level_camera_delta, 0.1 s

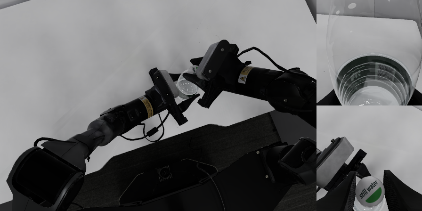R 78 616 192, -67 65 36, 47 0 88, 30. L 80 749 187, 81 36 46, 50 0 -87, 59. Camera 864, 0 98 18, 100 0 0

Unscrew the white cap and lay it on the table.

R499500498499472500470 L502495500500518498459
